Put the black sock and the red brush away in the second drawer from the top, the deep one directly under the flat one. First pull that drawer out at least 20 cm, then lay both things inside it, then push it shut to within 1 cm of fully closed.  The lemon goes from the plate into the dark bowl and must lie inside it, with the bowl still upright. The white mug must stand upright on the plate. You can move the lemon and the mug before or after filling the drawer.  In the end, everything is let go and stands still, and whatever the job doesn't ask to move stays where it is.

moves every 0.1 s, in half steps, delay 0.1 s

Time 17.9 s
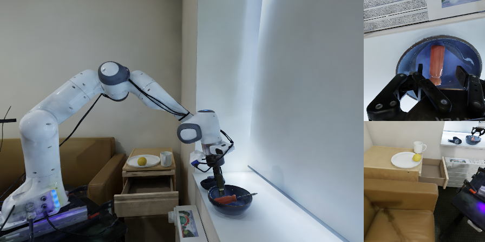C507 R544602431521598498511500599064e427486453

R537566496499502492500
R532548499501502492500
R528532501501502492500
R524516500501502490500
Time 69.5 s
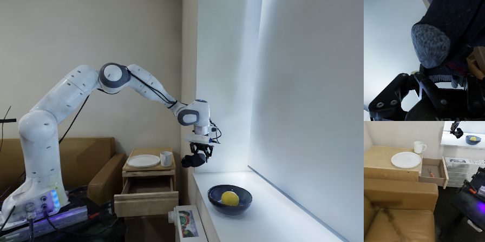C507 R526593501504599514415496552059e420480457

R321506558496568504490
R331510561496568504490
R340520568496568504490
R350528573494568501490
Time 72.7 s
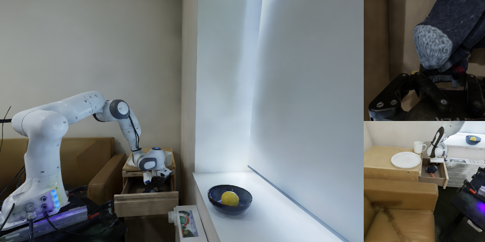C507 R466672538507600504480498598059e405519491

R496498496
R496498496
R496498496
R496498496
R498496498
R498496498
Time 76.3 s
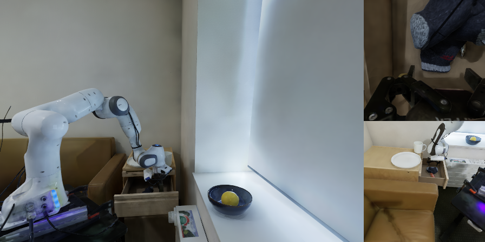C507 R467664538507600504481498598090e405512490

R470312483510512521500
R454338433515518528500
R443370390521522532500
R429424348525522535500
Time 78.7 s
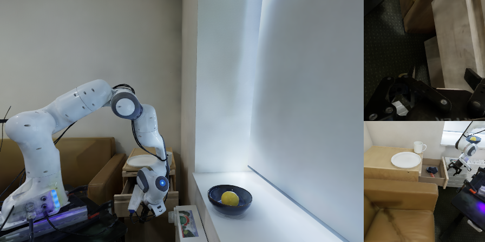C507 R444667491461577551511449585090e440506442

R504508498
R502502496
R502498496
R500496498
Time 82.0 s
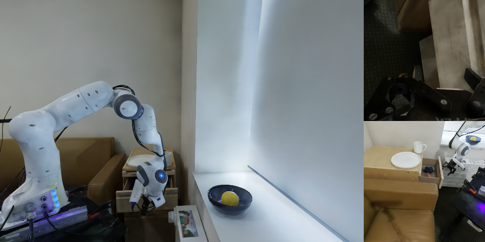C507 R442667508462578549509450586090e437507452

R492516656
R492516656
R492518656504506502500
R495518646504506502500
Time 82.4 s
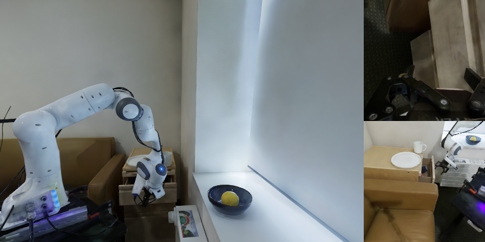C507 R439666527462579549509450586090e433510461

R496520638502504502500
R501520611
R503522589
R508522563
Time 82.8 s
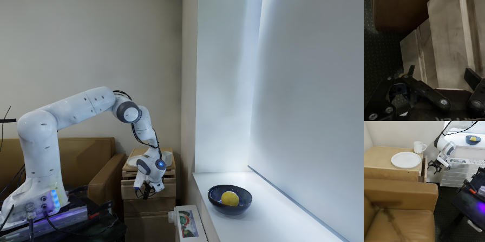C507 R437666544462578550509450586090e429514469

R509522547
R510522537
R511522535
R511522535
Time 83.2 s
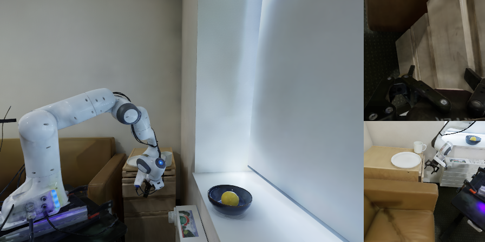C507 R437666550463578550510450586090e427516472

R508520537
R508520537
R506520537
R506520537
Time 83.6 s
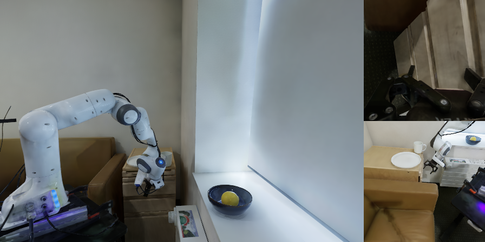C507 R437666553463578550510449586090e426517474

R506520537
R506520537
R506520537
R507518533
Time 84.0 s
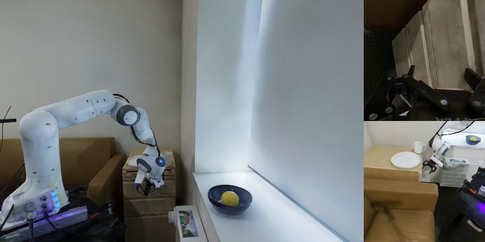C507 R436666556463578550510450586090e425518475

R507518533
R505518535
R505516535
R505516535
R505516535
R505516535
R505516535
R507510511
R509502487
R519476454502500502495
R526452422500500500495
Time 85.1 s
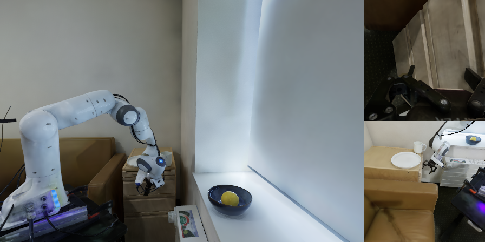C507 R437666555463579550510450586089e425517475

R538404425497492488492
R544362444492484477500
R543332470489476467492
R538320486484472462500
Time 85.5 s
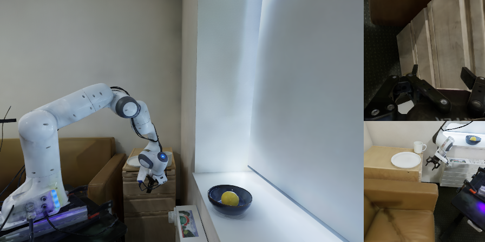C507 R444655548467581548505450587080e425505471

R535320489480472462493
R533328487478474462500
R536334485478476462492
R540338482478476462500
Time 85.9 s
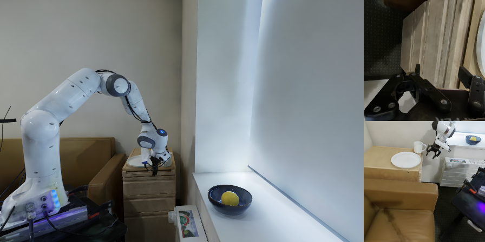C507 R452628550479590539482457588072e412484471

R541344494478478462493
R540346506478478464500
R528370545479478466491
R522392579479476466500
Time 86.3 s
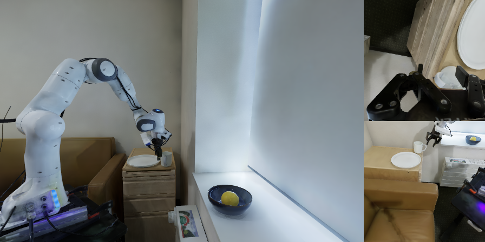C507 R459602553496595530463470588064e398470469

R513442614477476466493
R510482640478478464500
R510520640479480466495
R515546632479484468500
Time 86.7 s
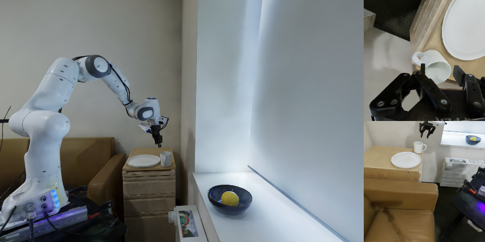C507 R458588569510596524448484584056e389469473

R524554603481488474500
R530548579484492478500
R533536548487496485500
R534526524489498491500
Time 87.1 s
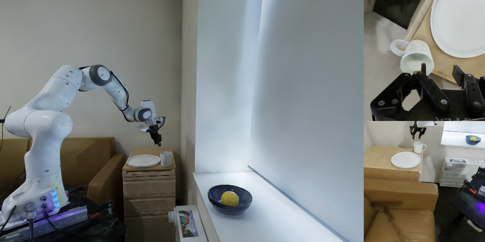C507 R456592585519596521441494581054e385478483

R531518509489500493500
R526514503490500495500
R522514500490500495500
R518516500490500497500
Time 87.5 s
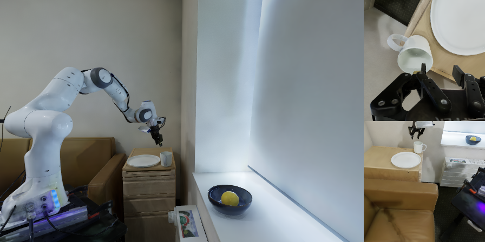C507 R458593587521596520440496580054e385481485

R516516502492500497500
R514512503
R510506503
R506500503
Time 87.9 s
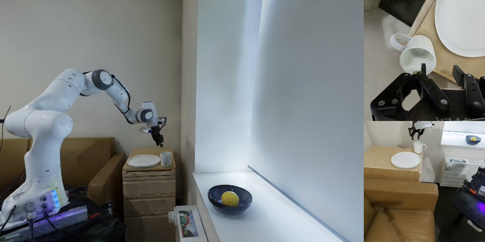C507 R459595587522596516440500580054e386483487

hold
R498496500
R496498498
R494500497
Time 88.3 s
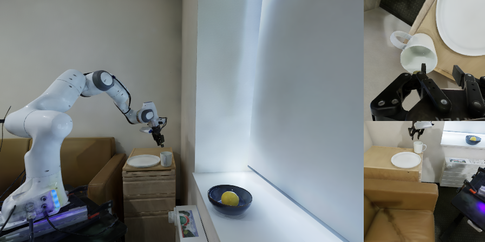C507 R460595587523596516440501580054e387484487

R494500497
R494500497
R494500497
R494500497
R496498496
R498498496
R498498496
R498498496
R496498496
R496498498
R496498498
R498496498
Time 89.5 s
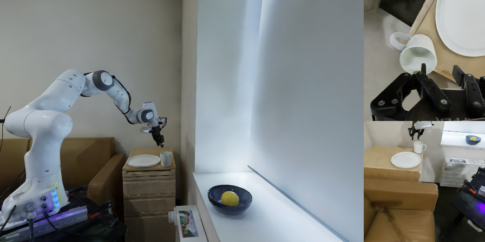C507 R460595587522596516440500580054e387484487

hold
hold
hold
hold
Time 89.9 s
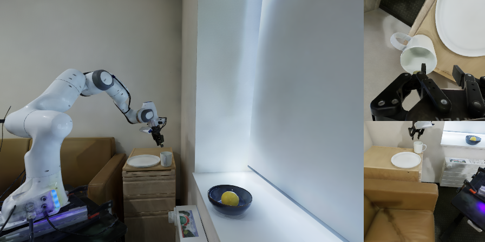C507 R460594587522596516440500580054e387483487

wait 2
R505516507
R509530509
R517552514
R524572521
R531586527
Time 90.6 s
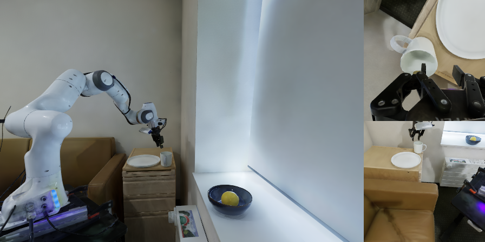C507 R459598586521597515440501580054e387485487

R537590536
R534584540
R532574539506500497500
R526556539506500499500
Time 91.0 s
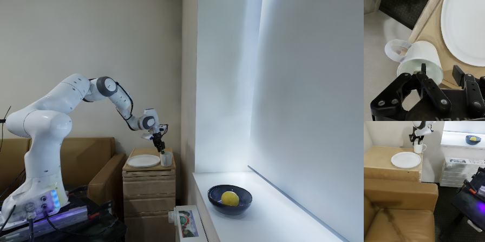C507 R462609586522597514440502580054e390492490

R522540536506500499500
R519524532506500499500
R515516530506500499500
R511512527
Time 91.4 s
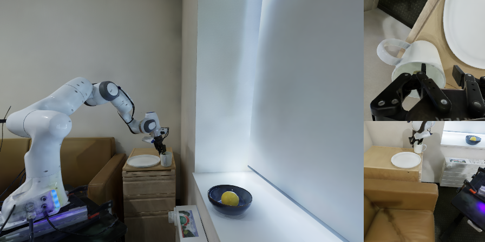C507 R464614588522596514440502580054e391497492

R512512525
R510512523
R510514521
R508512519
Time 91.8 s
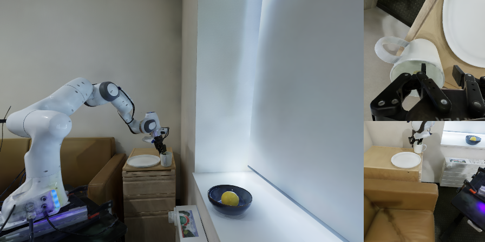C507 R464614589522596515440501580054e391498492

R507510515
R505504509
R504500504
R502496500
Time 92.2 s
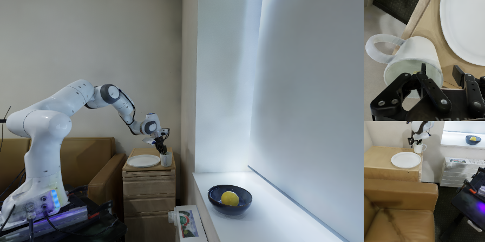C507 R465616591523596517441500581054e392500493

R500496498
R498496496
R498498496
R498498496
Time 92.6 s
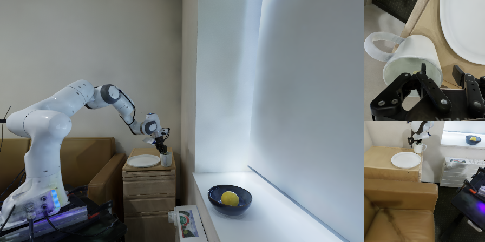C507 R465615591523596517440500580054e392501493

R498498496
R498498496
R498498496
R498498496
R498498496
R498498496
R498498496
R496498496
R496498496
R496498496
R496498496500500502460
R496498496500500502460
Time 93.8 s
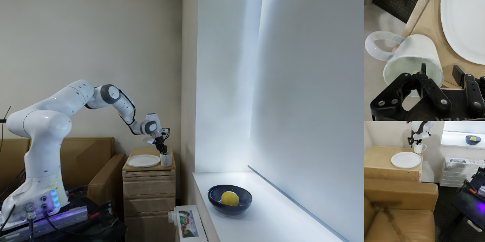C507 R466615591523596517440500580052e392501493

R496498496500500500460
R496500498500500500460
R498500498500500500470
R498500500500500500480
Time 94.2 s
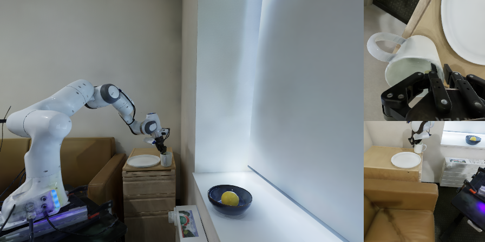C507 R465615591522596517440500580016e392500493

R498500502500500500490
R498502502500500500492
R498504502500500500492
R498504502500500500492
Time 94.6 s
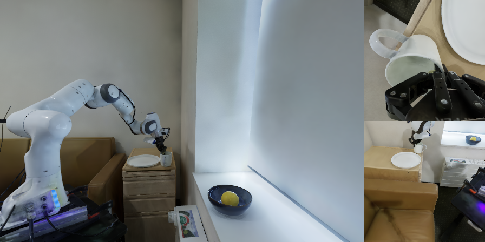C507 R465615591522596517440500580008e392500493

R498504502
R498504502
R498504502
R498504502
R498504502
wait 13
R500486500
R500468500
R494436503
R489402505
R456392516
R430390521
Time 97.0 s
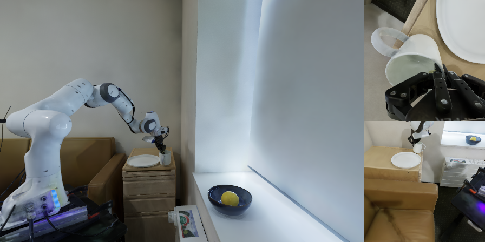C507 R463611593522596518439499580008e390498493

R403412526
R389436527496504498493
R387454527496504498493
R391462527496504496493
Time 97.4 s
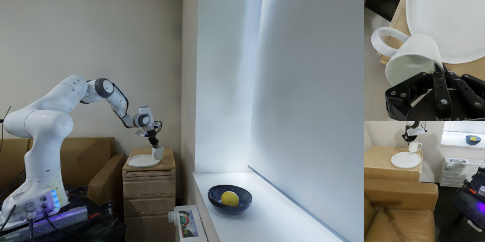C507 R446604600520596519439497579008e383493493

R399464528496504496493
R402460530497506494493
R417474528497506494493
R431490527497506494493
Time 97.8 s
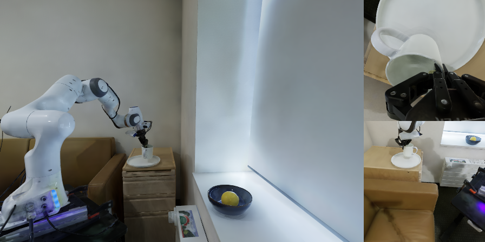C507 R425605606519596518439497579008e374493495

R466510519497504494493
R497528514499504492493
R523524512499504492493
R534514518501504492493
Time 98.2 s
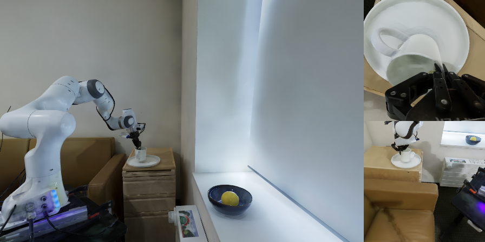C507 R414611606519597516439499580008e369495496

R536500524505502492493
R532504519503502492493
R530504517503502492493
R530504517503502492493
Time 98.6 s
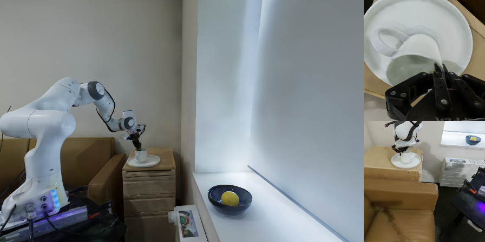C507 R414613607519597515440499580008e369497497

R531504515503502494493
R531504515503502494493
R531504515503502494493
R531504515503502494493
R531504515503502494493
R531504515503502494493
R514500505502502496493
R496498496500500500493
R496498496500500500540
R496498496500500500540
R498498496500500500540
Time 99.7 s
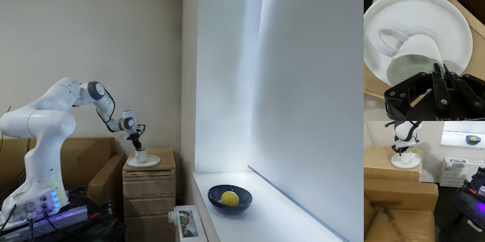C507 R413613607519597515439499579015e369497497

R508488501502500498533
R514484503502502498523
R514484503502502498514
R512486501500502498505
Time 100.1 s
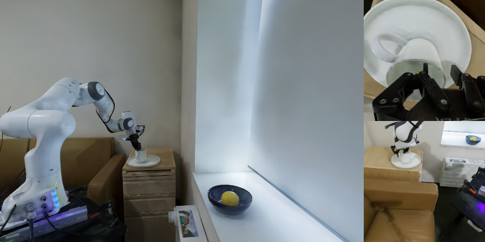C507 R413614606519597515439499579050e368497497

R508488501
R504492500
hold
hold
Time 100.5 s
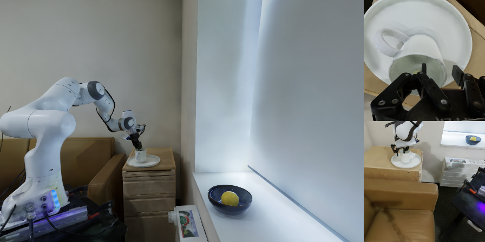C507 R414612607520597516440499580053e369496497

hold
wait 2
R495484493
R493468491
R485438486
